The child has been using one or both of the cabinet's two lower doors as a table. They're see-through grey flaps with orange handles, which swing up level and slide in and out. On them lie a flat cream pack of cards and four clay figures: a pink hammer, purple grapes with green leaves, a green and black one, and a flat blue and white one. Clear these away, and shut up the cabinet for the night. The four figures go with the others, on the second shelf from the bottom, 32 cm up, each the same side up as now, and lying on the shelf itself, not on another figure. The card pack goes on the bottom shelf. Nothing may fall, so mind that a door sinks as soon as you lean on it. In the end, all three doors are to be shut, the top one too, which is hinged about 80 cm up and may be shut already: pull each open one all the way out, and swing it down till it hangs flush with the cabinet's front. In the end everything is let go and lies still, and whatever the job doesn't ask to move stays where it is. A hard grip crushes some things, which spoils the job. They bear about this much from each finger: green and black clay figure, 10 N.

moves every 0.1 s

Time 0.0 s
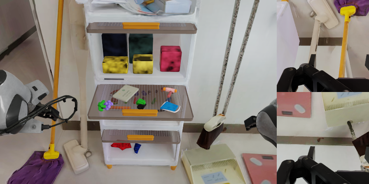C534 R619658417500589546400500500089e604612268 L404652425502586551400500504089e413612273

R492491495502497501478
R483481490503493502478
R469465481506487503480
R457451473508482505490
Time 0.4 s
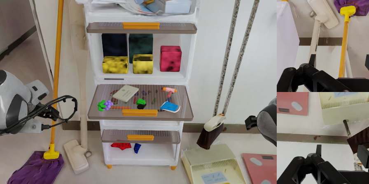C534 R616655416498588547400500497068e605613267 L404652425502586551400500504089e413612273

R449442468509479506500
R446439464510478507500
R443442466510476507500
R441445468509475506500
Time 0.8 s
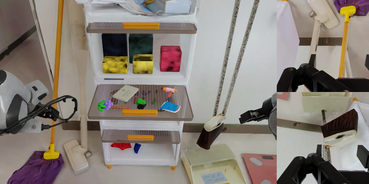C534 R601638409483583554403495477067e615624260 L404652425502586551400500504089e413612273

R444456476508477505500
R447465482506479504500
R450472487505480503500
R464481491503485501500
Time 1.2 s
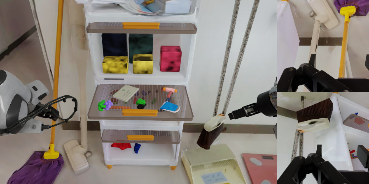C534 R584626403467577554411493455067e626627260 L404652425502586551400500504089e413612273

R463482495503486501500
R460482498503485502500
R453481501504483502500
R461484503503486502500
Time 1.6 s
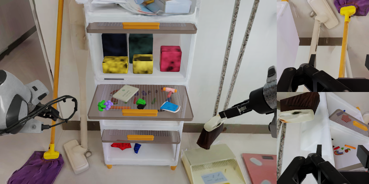C534 R573622401458575552418493443067e631625263 L404652425502586551400500504089e413612273

R459484504504487502500
R456484504505486503500
R451482503506485503500
R460485502505488503500
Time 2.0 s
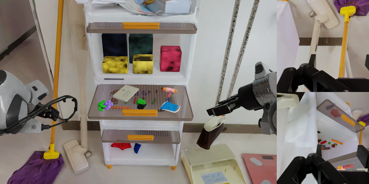C534 R563619402451572549425494434067e636622267 L404652425502586551400500504089e413612273

R459486502506488504500
R456486502507488504500
R451485502508487505500
R459489501506489504500
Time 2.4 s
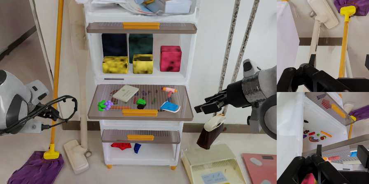C534 R550615402442566547434495425067e640618273 L404652425502586551400500504089e413612273

R459490502506490505500
R461491502506490505500
R462491501507490505500
R465493501506491504500
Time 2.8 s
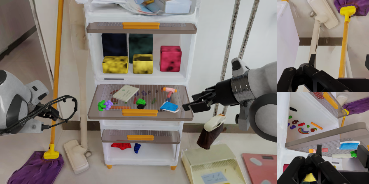C534 R539613402435561545441497419067e642614278 L404652425502586551400500504089e413612273

R470494501505493504500
R475495501505494503500
R480496500504495503500
R483496500504496502500
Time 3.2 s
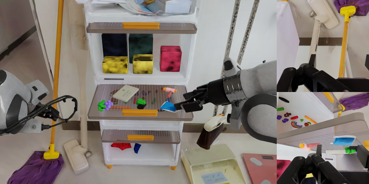C534 R533612402431558544445498416067e644611282 L404652425502586551400500504089e413612273

R485496500504496502500
R486496500504496502500
R486496500503496502500
R486496499503496503500
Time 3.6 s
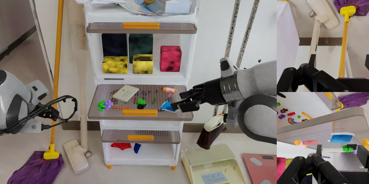C534 R529612402429556543448499415067e644609284 L404652425502586551400500504089e413612273

R489497500502497502500
R492497500502498502500
R495498500
R496497500
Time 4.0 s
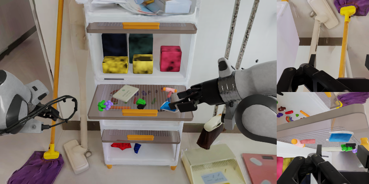C534 R528611403429556542449499414067e644609286 L404652425502586551400500504089e413612273

R497497500
R497497499
R497498499
R498500499
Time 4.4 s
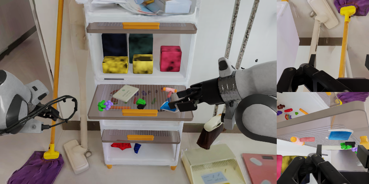C534 R527611402428554542449500414067e644609286 L404652425502586551400500504089e413612273

hold
hold
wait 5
R498504501
R497508502
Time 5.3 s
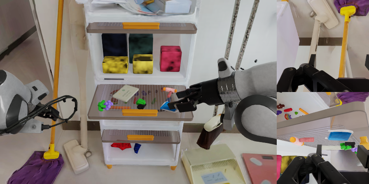C534 R527611402427554542450500414067e644609286 L404652425502586551400500504089e413612273

R496511503
R496509502
R496508502
R496507502500501499500
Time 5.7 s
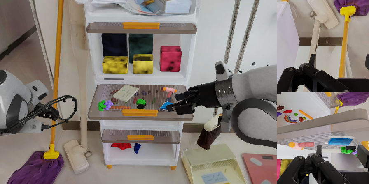C534 R526614403428554543449500414067e644608286 L404652425502586551400500504089e413612273

R495508503
R495509503
R496507503
R498504502
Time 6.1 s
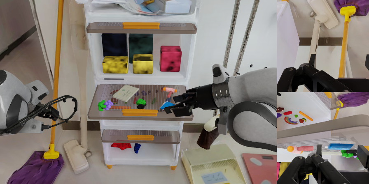C534 R525616404428555543449501414067e644607287 L404652425502586551400500504089e413612273

R499501501
hold
hold
R500500501500500500460
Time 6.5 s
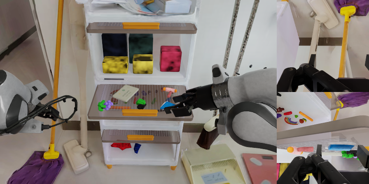C534 R525617404428555543449501414067e644607287 L404652425502586551400500504089e413612273

R500500501500500500460
R500500500500500500460
R500500500500500500460
R500500500500500500460
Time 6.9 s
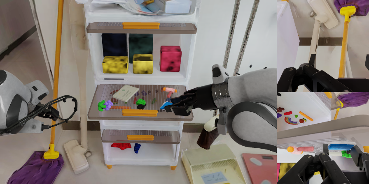C534 R525617404428555543449501414046e644607287 L404652425502586551400500504089e413612273

R500500500500500500460
R500500500500500500460
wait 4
R500490500
R500480500
R500472500
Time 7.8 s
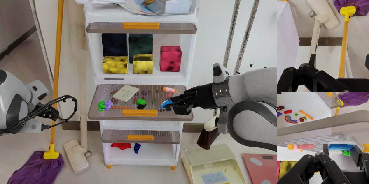C534 R525614404428554544449501414046e644607287 L404652425502586551400500504089e413612273

R500468500
R500477501
R501487502497501498490
R503495504497502498490
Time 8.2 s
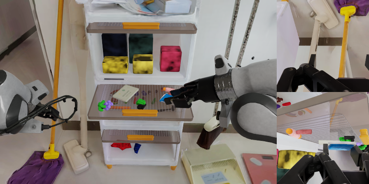C534 R524608403426552543450501413046e643607287 L404652425502586551400500504089e413612273

R504499504497502498490
R504499503497502498490
R505498503497502498490
R505498503498502498490
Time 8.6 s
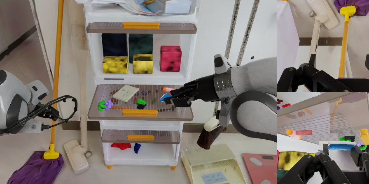C534 R524608403427553543450500414046e643606288 L404652425502586551400500504089e413612273

R504499503
R502500502
hold
hold
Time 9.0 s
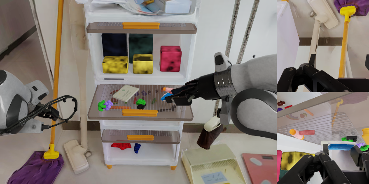C534 R525607404428555543448500414046e642606287 L404652425502586551400500504089e413612273

hold
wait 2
R492499488501502501490
R485498477502504502490
R478497466503506503490
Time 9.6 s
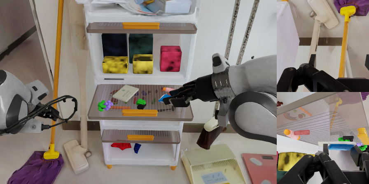C534 R522607401429555544448499415046e641606286 L404652425502586551400500504089e413612273

R476496461505508503490
R477498461506509504490
R486500472505508504490
R488501474505508504490
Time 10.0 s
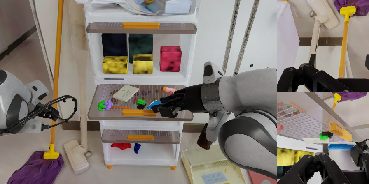C534 R513606390431553549443502418046e638609280 L404652425502586551400500504089e413612273

R486501473505509505490
R483501470505509505490
R480506469505511505490
R479510470505512505490
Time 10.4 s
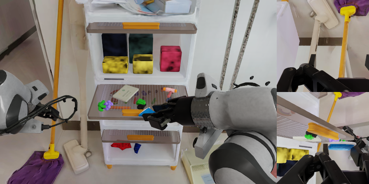C534 R506606379434550556436503423046e634614273 L404652425502586551400500504089e413612273

R479518477504513504490
R479524483503514504490
R481531492502515503490
R482536499502515503490
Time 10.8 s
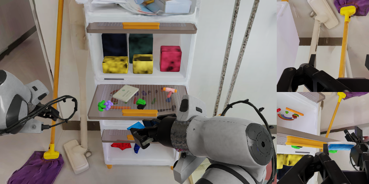C534 R498615373442549565427503432046e626619266 L404652425502586551400500504089e413612273

R485533503502513503490
R486534508502512503490
R486535510502512503490
R486536511502512503490
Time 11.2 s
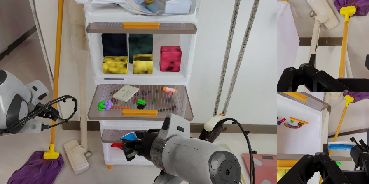C534 R492627373451550571419504441046e616622261 L404652425502586551400500504089e413612273

R486536517503513504490
R487535522504513504490
R489529523505512505490
R490525529507511505490
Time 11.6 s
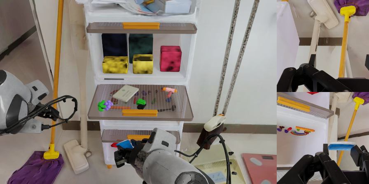C534 R488639379460549577412504452046e605626259 L404652425502586551400500504089e413612273

R490523533508511506490
R490522536508511506490
R491521540509511506490
R491519541509510506490
